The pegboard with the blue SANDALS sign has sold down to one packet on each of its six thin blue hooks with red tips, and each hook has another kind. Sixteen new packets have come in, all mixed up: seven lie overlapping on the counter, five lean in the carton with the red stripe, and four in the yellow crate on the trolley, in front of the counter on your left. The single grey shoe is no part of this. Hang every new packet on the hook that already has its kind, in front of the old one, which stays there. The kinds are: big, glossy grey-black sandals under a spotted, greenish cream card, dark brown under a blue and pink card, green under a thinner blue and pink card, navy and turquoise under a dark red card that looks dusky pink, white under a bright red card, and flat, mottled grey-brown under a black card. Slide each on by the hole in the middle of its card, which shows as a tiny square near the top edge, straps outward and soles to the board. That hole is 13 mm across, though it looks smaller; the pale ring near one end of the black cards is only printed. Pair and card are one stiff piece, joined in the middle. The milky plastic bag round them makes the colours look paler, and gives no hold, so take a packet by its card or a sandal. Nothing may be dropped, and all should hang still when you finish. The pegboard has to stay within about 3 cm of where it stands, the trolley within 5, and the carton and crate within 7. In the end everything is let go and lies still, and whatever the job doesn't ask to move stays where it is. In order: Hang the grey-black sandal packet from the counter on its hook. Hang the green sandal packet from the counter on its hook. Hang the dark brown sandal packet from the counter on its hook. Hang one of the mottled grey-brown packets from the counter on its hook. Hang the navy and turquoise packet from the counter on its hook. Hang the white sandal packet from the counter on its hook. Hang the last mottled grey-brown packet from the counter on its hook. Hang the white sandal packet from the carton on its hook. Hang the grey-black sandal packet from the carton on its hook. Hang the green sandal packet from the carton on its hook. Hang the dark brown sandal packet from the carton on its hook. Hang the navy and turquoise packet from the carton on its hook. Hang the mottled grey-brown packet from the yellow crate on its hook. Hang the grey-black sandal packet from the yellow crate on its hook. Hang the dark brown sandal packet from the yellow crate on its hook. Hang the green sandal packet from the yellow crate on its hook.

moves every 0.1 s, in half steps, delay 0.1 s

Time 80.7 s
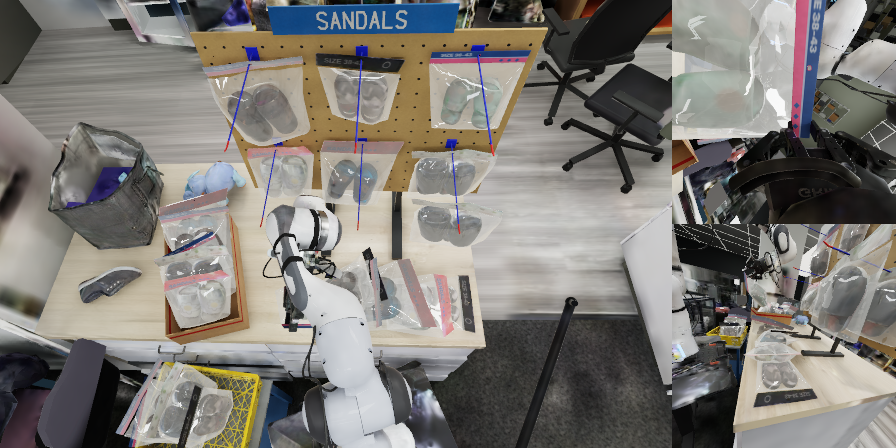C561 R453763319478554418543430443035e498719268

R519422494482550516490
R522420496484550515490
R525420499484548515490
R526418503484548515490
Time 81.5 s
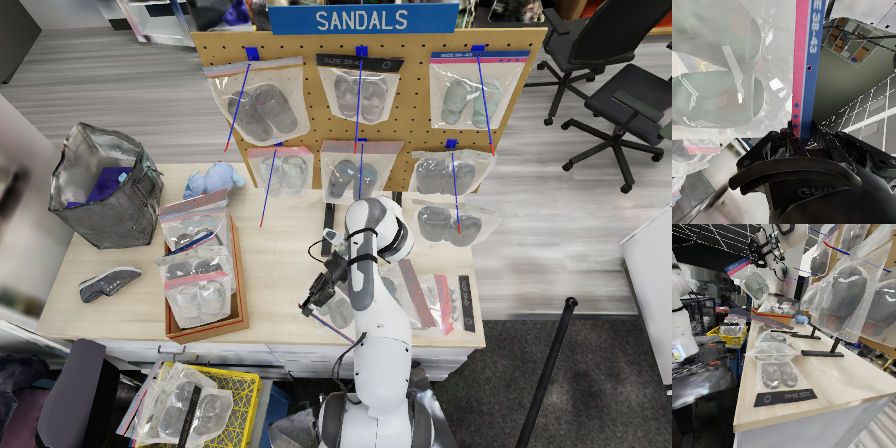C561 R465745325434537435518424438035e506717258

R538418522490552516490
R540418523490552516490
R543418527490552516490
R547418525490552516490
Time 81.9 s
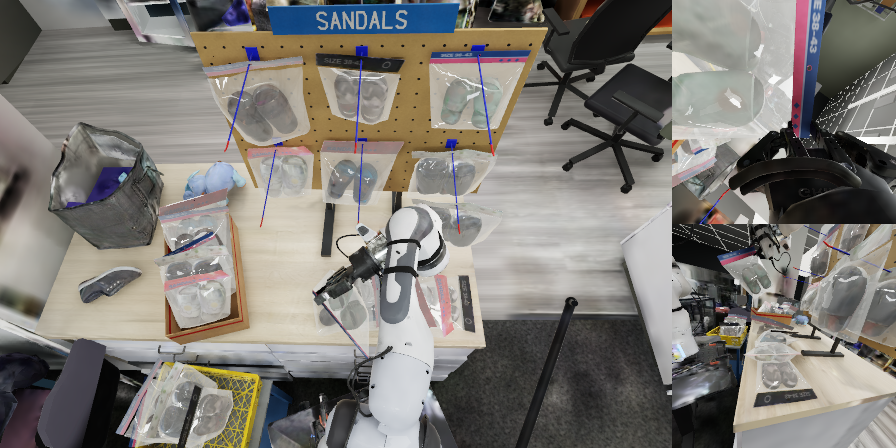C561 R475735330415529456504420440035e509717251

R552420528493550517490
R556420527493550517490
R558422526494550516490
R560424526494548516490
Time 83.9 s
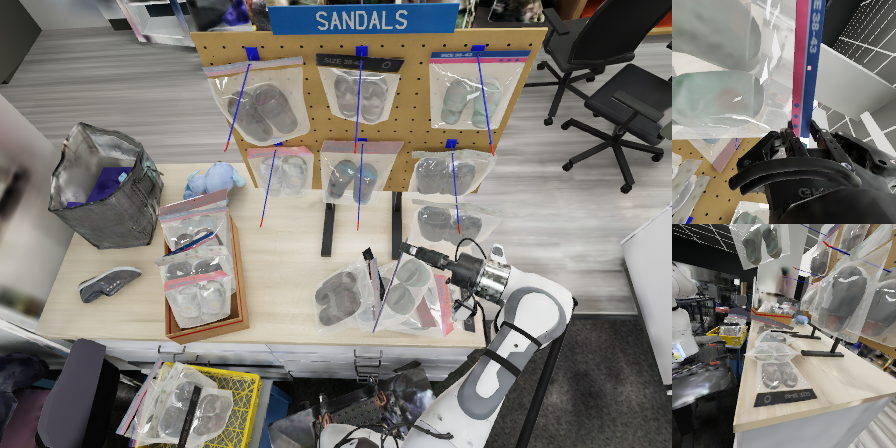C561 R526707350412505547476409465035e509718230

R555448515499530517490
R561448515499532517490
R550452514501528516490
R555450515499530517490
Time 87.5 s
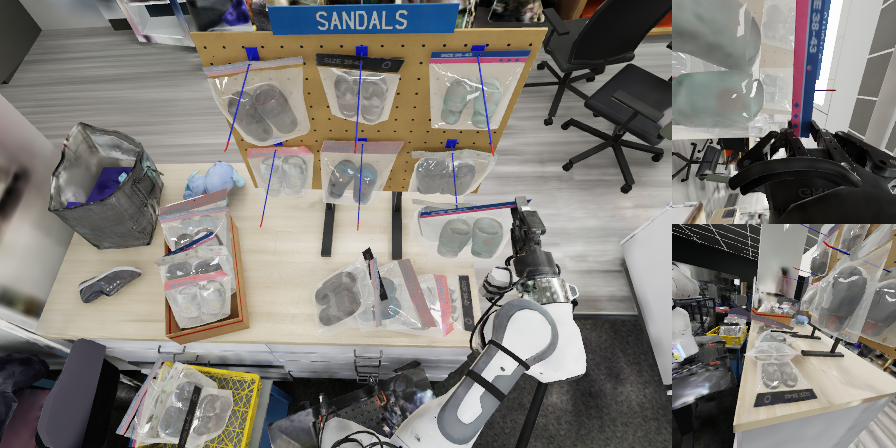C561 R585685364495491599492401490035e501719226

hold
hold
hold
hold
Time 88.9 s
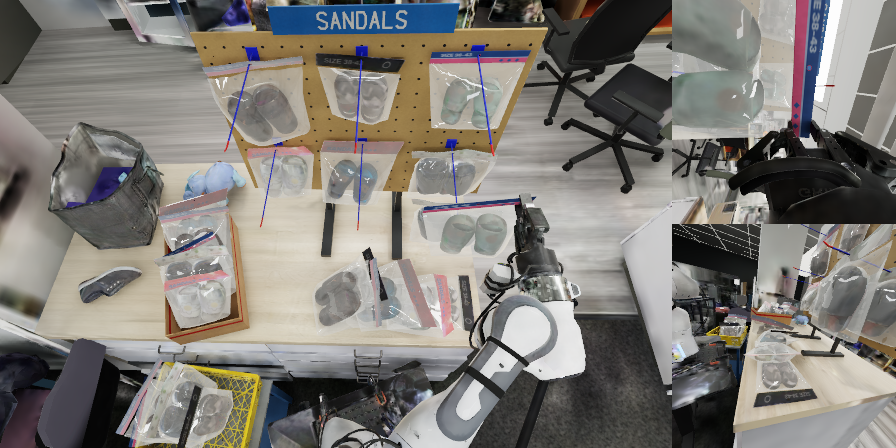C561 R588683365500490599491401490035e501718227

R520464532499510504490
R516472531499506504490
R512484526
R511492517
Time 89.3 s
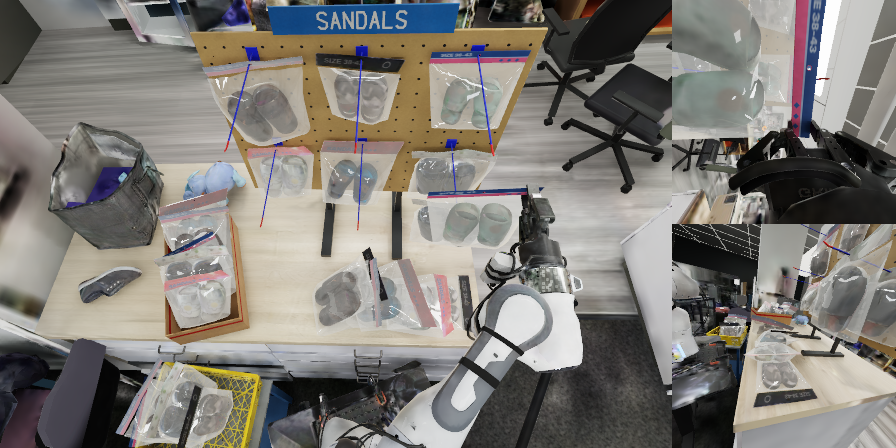C561 R590677367505488599492401489035e502718230

R508498514
R507500510
R507500508
R505500509
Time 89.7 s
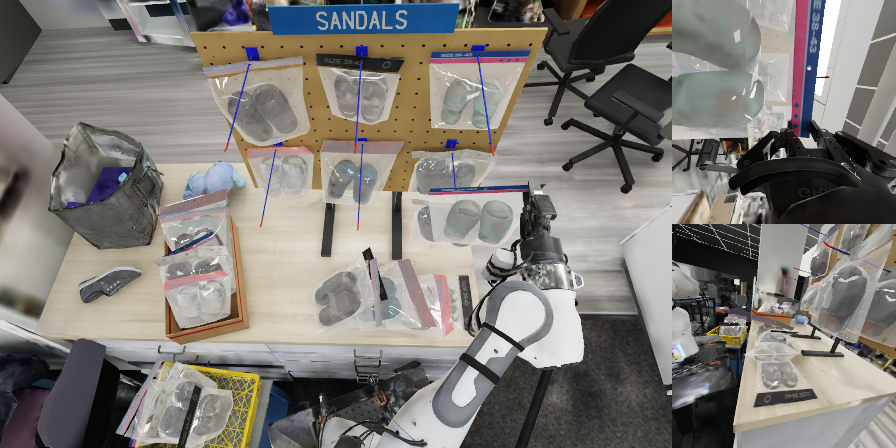C561 R590677368505488599493401489035e502717231

R505500509
R502502508
R502502506
hold
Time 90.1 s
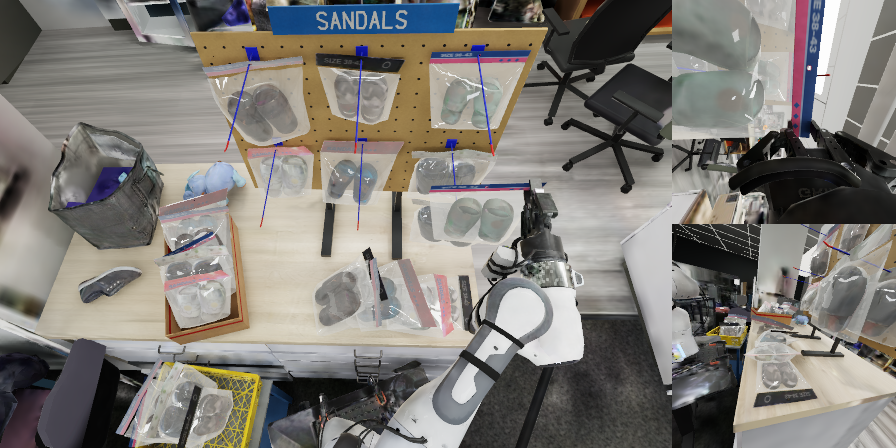C561 R591677369506489599494401489035e502717232

hold
hold
hold
hold
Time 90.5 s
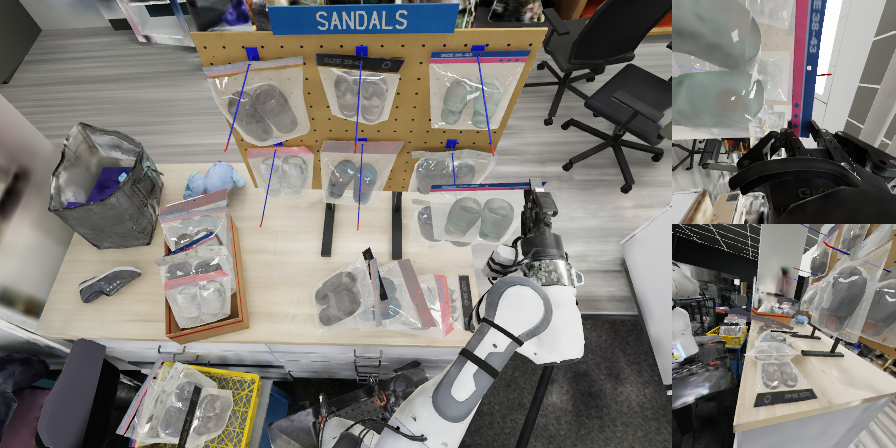C561 R591677370506490599493401490035e503717233

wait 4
R498494499
R498490501
R499474502
R500462506
R502450512
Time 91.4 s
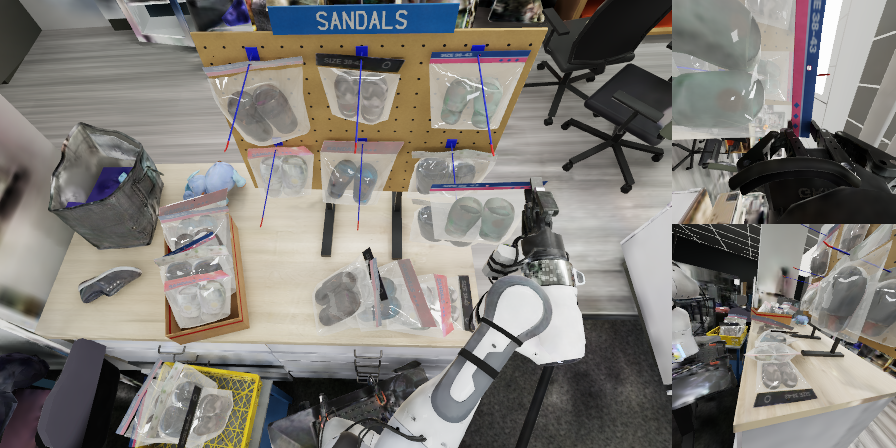C561 R591675369506490599493401490035e503717233

R505442517
R507442523
R508444527
R507456531
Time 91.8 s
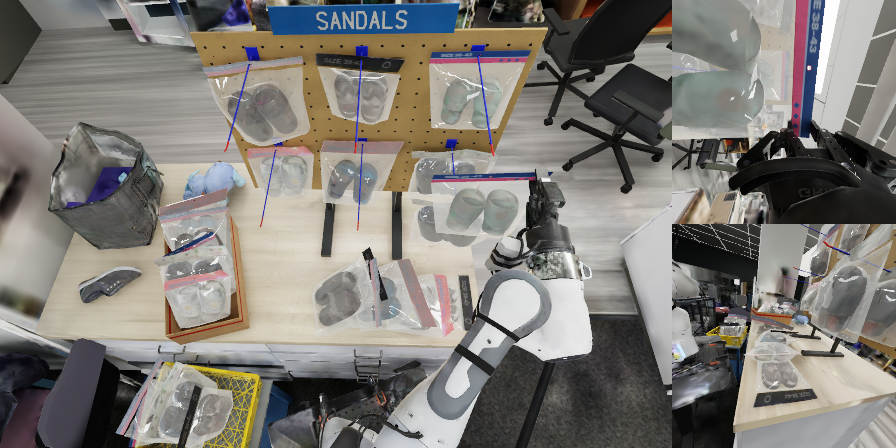C561 R591667370507489599493401490035e504717235

R508466533
R505480532
R504488528
R502494520
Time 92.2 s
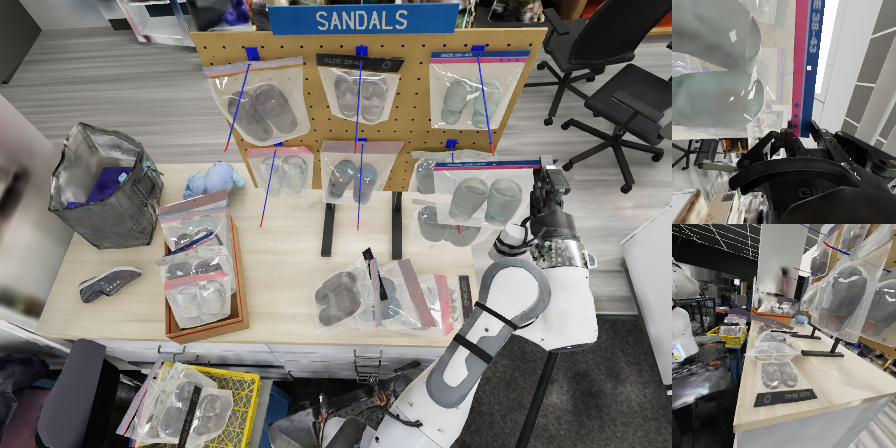C561 R592662373507489599493401490035e506716239

R502496514
R500498508
R500500506
R499500504
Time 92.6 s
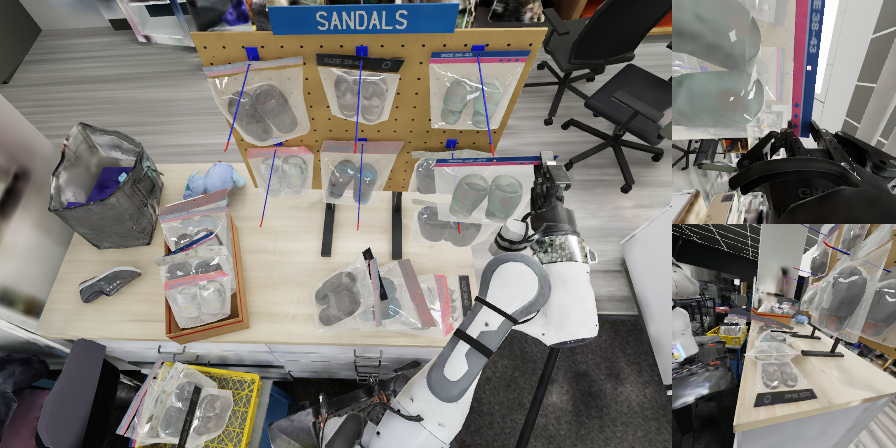C561 R592662374507489599493401490035e506716241

R499500504
R499500504
R499502504
hold
hold
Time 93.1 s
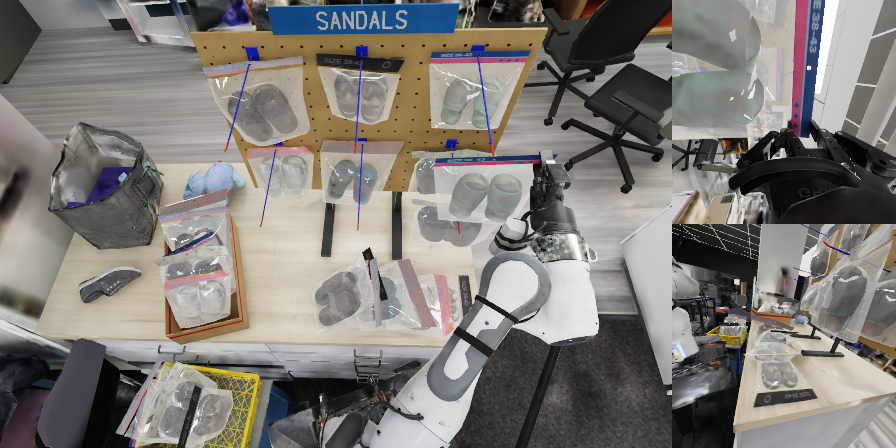C561 R592662375506489599493401490035e507716242

hold
hold
hold
hold
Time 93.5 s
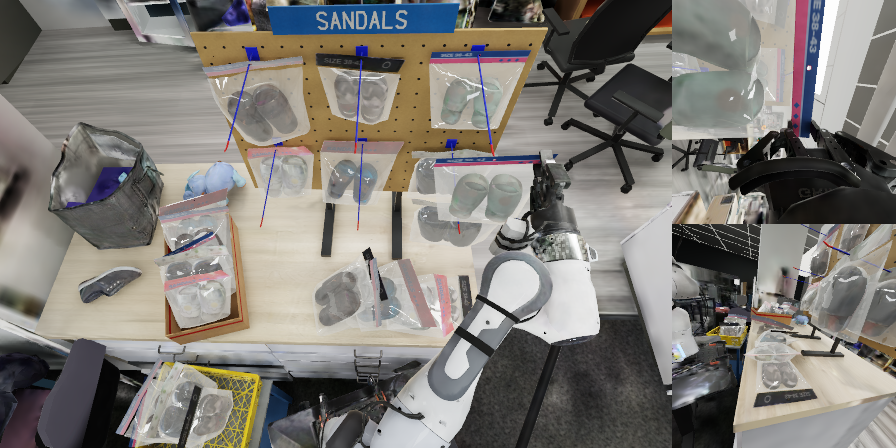C561 R592662375506490599493401490035e507716242

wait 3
R498498501
R499498502
R500498506
R500498508
R502498512
R503496511
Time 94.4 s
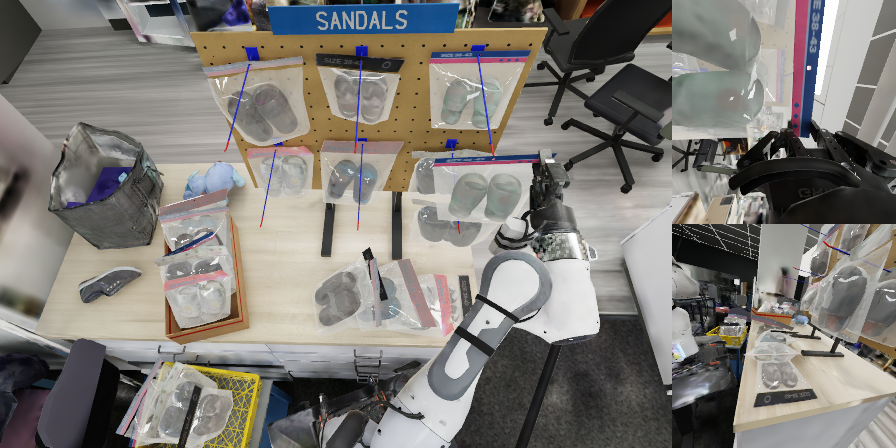C561 R591662376505490599493401490035e507716242

R504496513
R506496513
R506496513
R506496513
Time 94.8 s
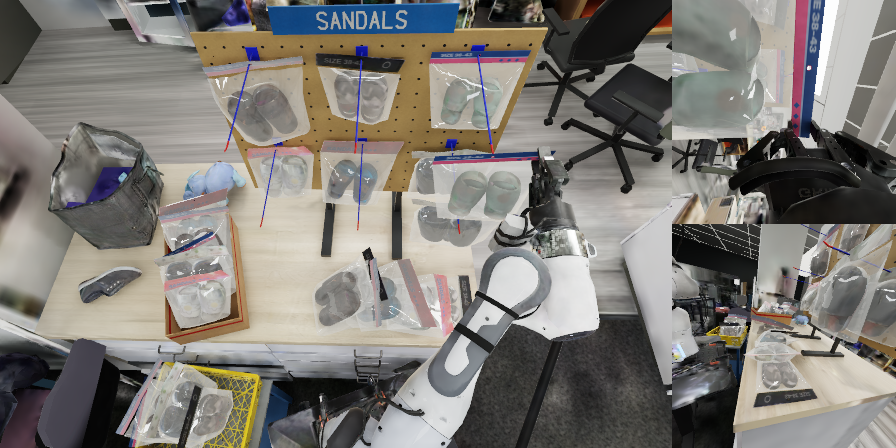C561 R591661377505490599493401490035e507716243

R506496513
R506498513
R506500513
R506500513
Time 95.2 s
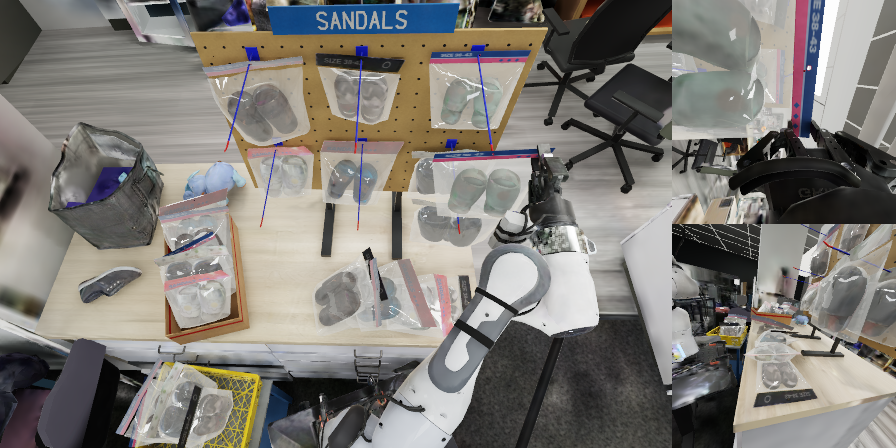C561 R591661379505490599493401490035e508716244

R506500513
R507500510
R506500507
R507498504
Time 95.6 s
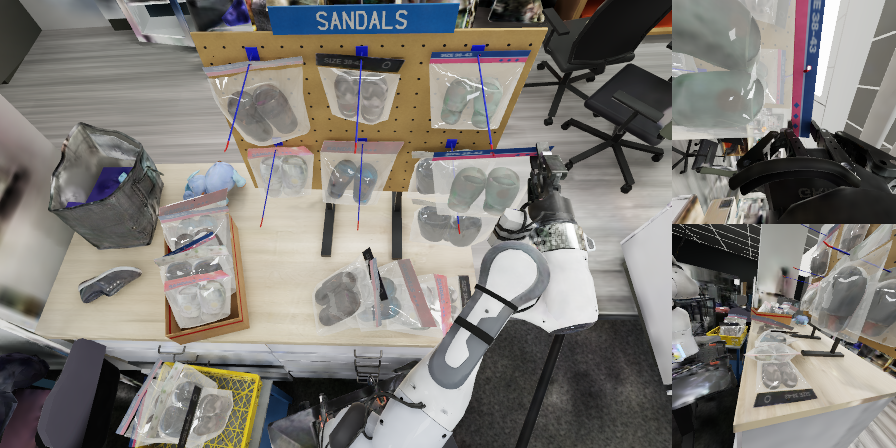C561 R591662380504490599493401491035e508716245

R507498502
R507496502
R507496502
R507498502
R504498501
hold
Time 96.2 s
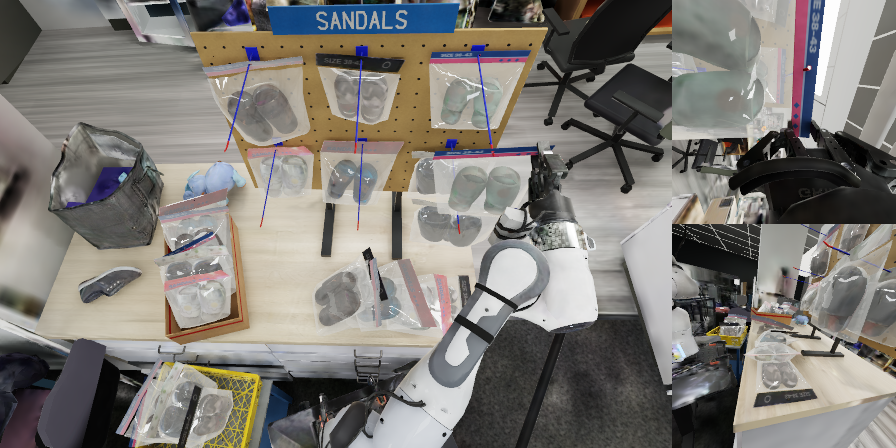C561 R592662380505490599493401490035e509716246

hold
hold
hold
R499500502
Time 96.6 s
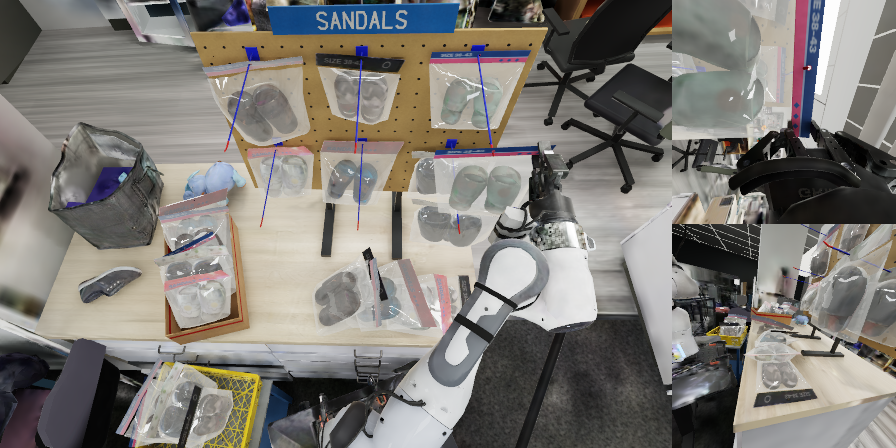C561 R592662380506490599493401490035e509716246

R500502506
R500504515
R501508523
R502508533
R502508541
R505504551
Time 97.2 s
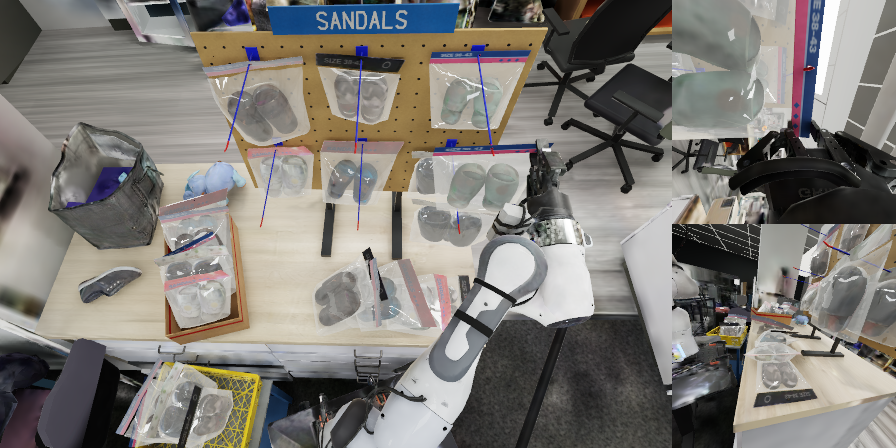C561 R592663383506490599494401490035e509717248

R505502557
R508498560
R508496562
R507494546
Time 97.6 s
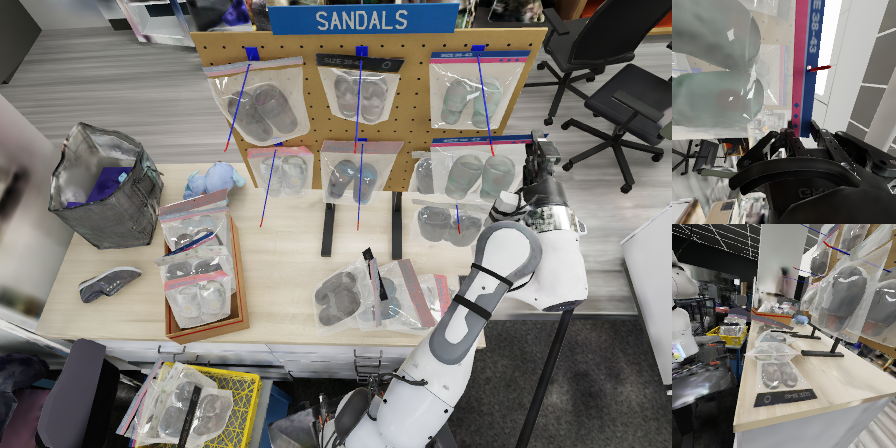C561 R592664391506490599494401491035e511717253

R506494542
R507494538
R506494534
R506494525
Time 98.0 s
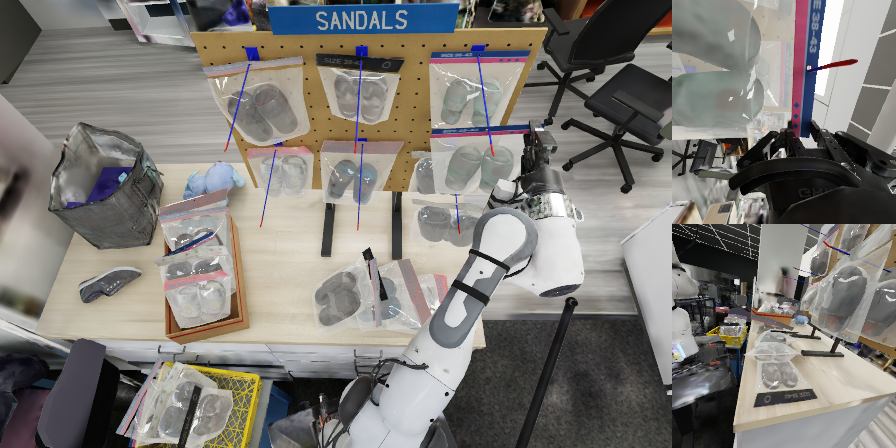C561 R593664397506490599493401491035e513718259

R505496524
R504496520
R506496519
R506498519
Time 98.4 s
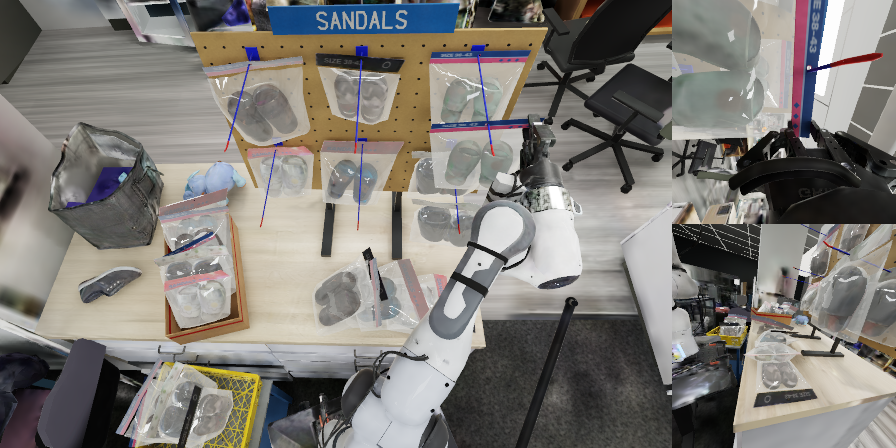C561 R593664401506490599493401490035e514719262

R505498515
R505500515
R504500513
R505500509502500499524
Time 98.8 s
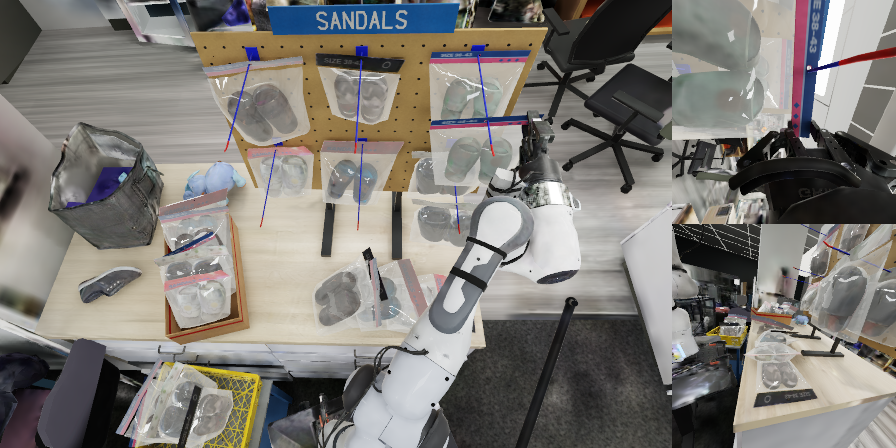C561 R593664403506490599493401490035e515719265

R504498505502500499524
R503498503502500499524
R504500501500500500517
R504504501500500500509
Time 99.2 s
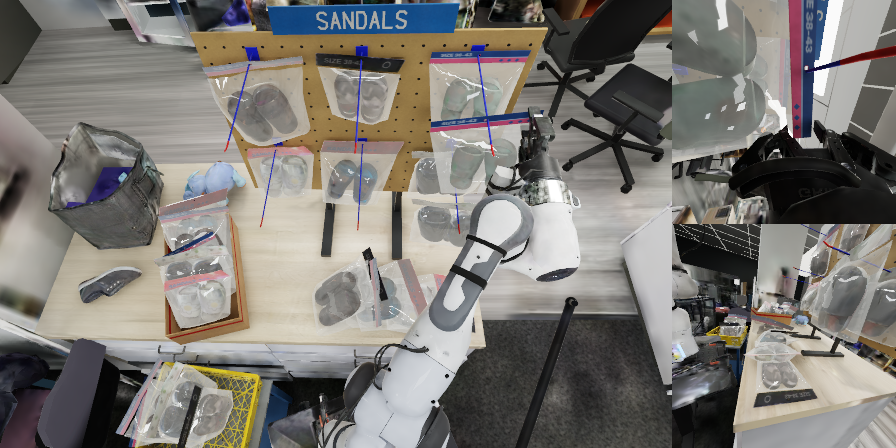C561 R593663404505489599493401489054e516720266

R504506501
R504508501
R504506501
R504504499
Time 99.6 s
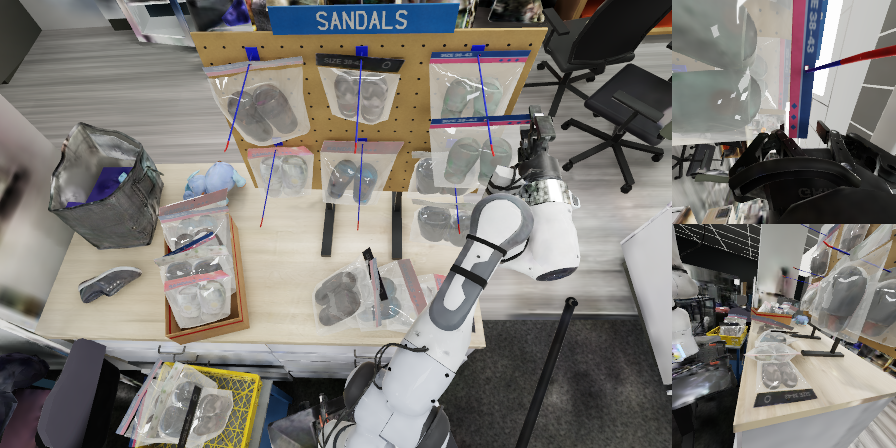C561 R593663405505489599494401490059e516720266

R503502497
R503500497
hold
hold
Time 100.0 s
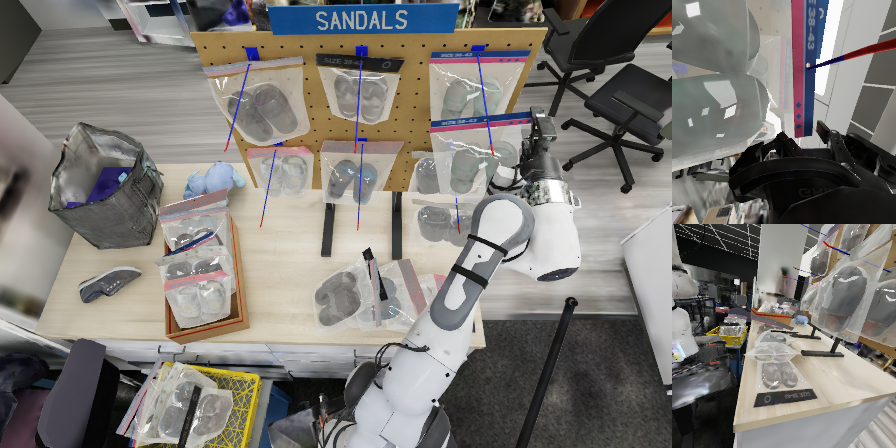C561 R594664404506489599494401490059e516720266

hold
hold
hold
hold
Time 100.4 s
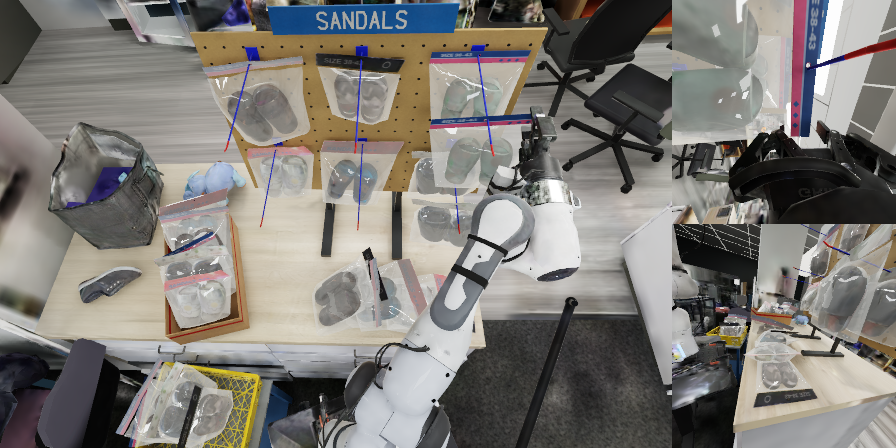C561 R594664404506489599494401490059e516720266

hold
hold
hold
hold
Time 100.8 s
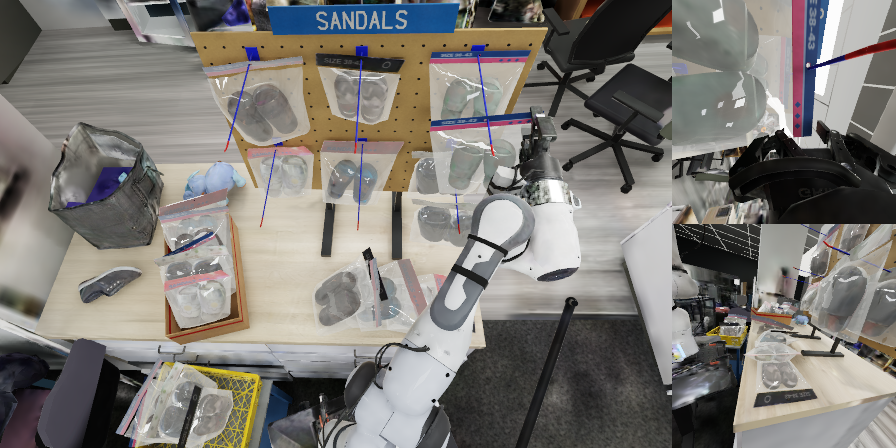C561 R594664404506489599494401490059e516720266

hold
hold
hold
hold
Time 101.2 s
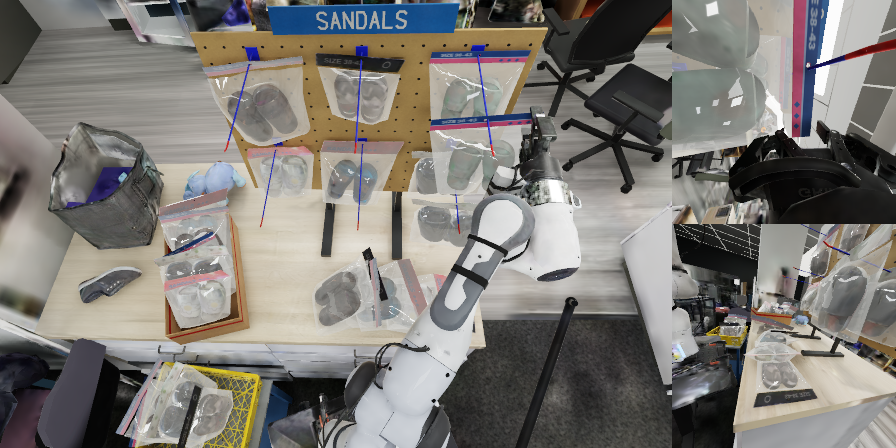C561 R594663404506489599493401490059e516720266

hold
hold
hold
hold
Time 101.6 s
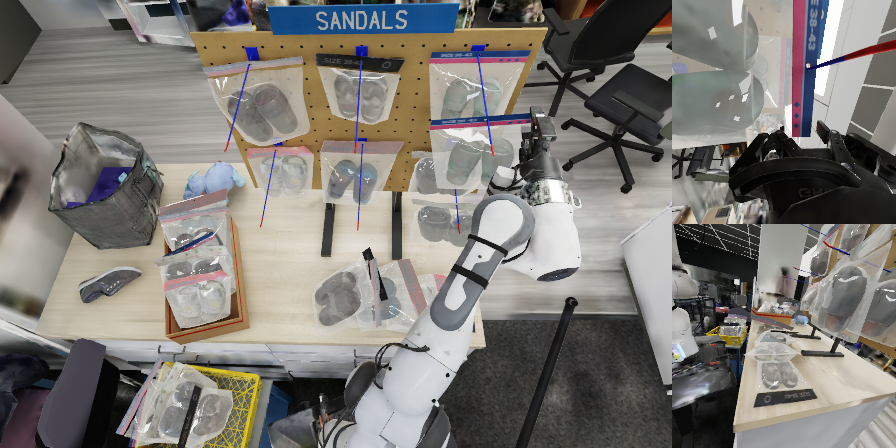C561 R594664404505489599493401490059e516720266

hold
hold
hold
hold
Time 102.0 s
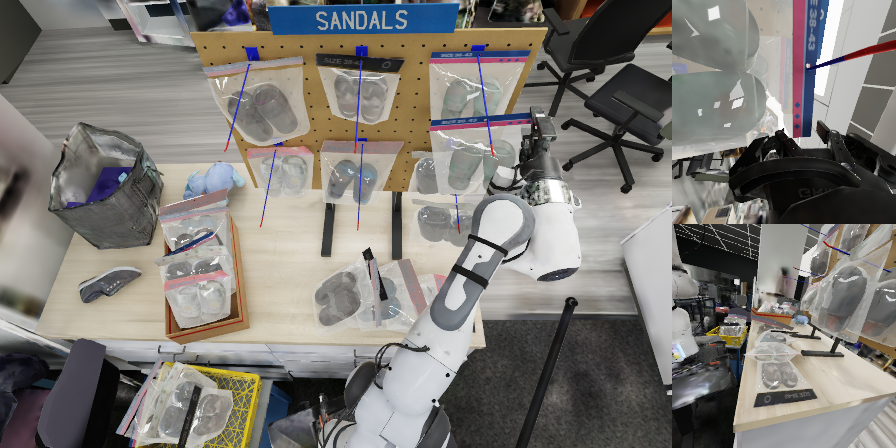C561 R594664404505489599493401490059e516720266

hold
hold
hold
hold
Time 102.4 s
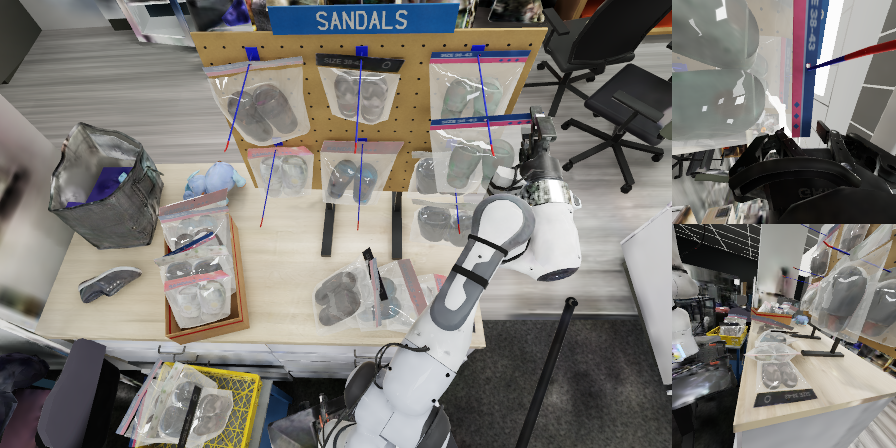C561 R594664404505489599493401490059e516720266

hold
hold
hold
hold
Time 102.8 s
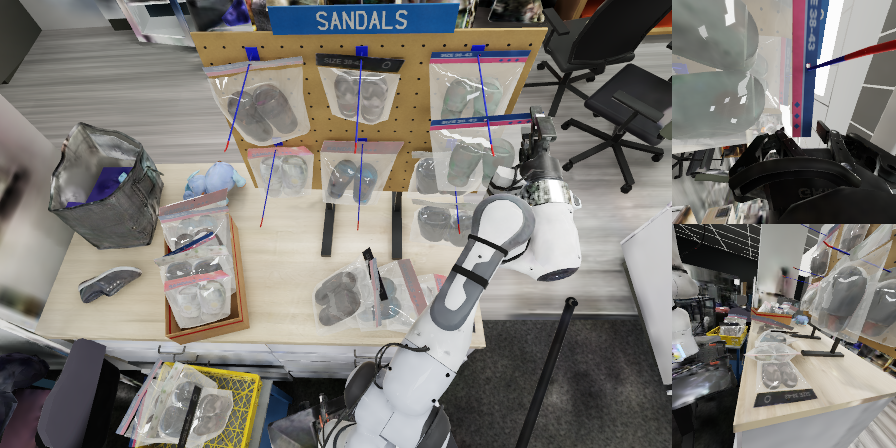C561 R594664404505489599493401490059e516720266

hold
hold
hold
hold
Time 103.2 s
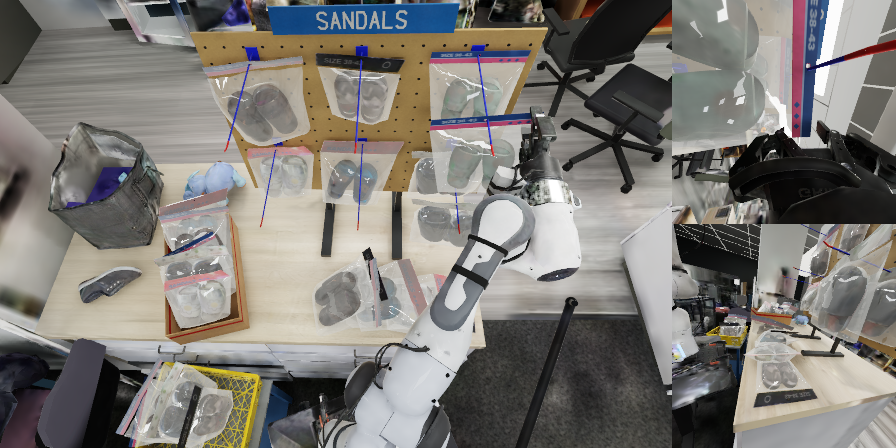C561 R594663404505489599493401490059e516720266

hold
hold
hold
hold
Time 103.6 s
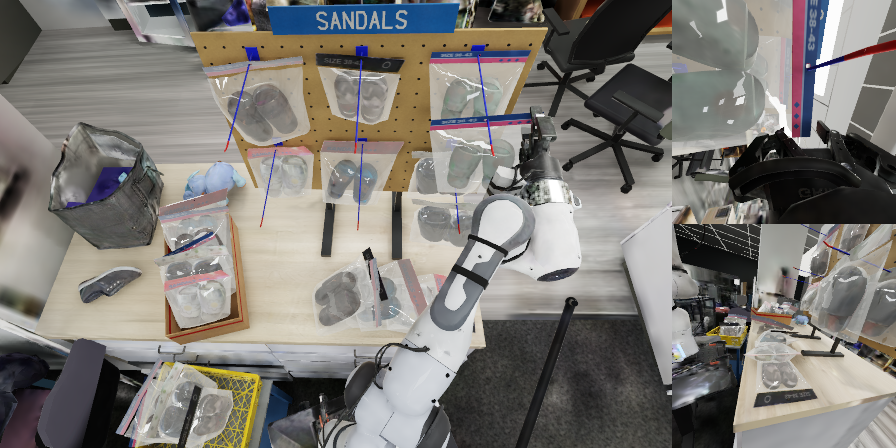C561 R594663404505489599493401490059e516720266

R500502492
R497502484
R496502459
R494504437
R491508413
R488510397
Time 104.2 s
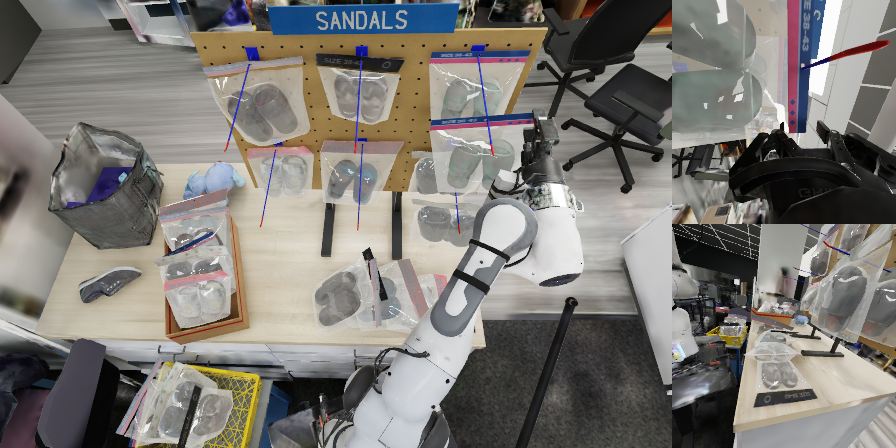C561 R594662400506488599493401489059e515719262

R486516398
R478528398493496498500
R472542400489494497500
R473546418486494496500
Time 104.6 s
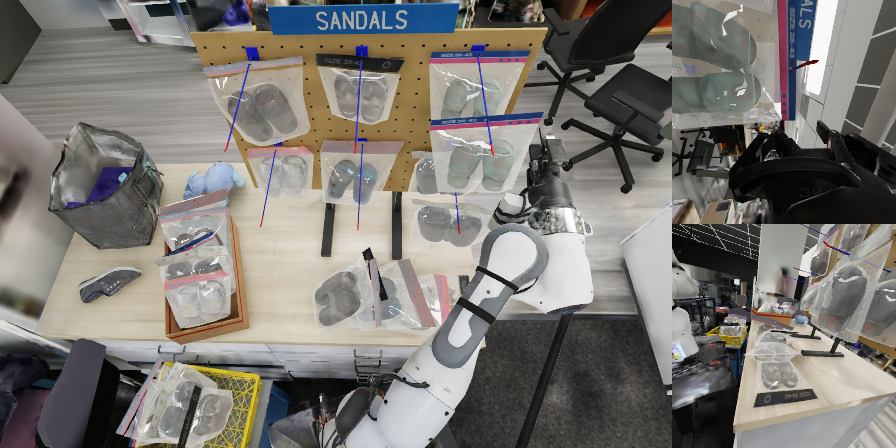C561 R593661386505488599493401488059e511717251

R463564432479490492500
R454580443474486489500
R461576460476486490500
R457582469472484490500
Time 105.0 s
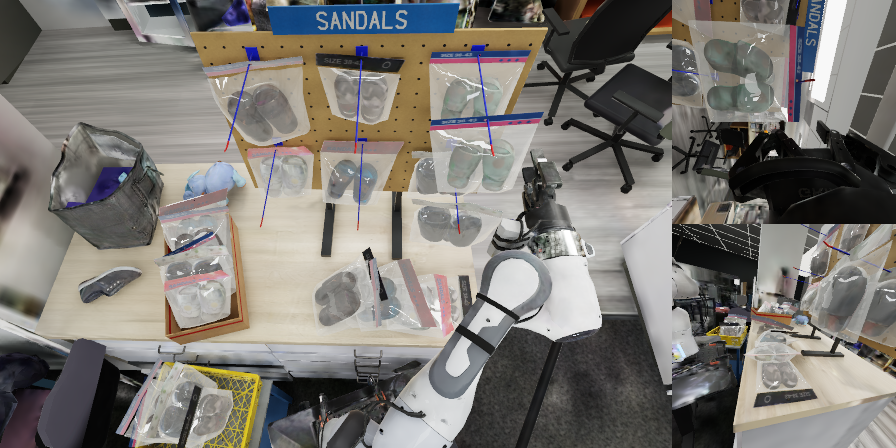C561 R588667377499495600490401495059e507716241

R451586475469484488500
R452584481469484486500
R449584482469484486500
R445586483467484487500
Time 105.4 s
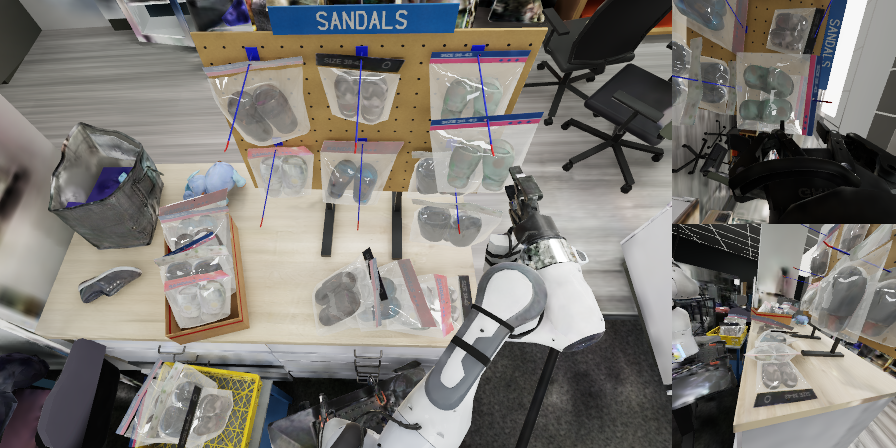C561 R579678374488510599482402508059e505717236

R449580482467486487500
R443580484467488487500
R437578485465488488500
R438572489467490487500
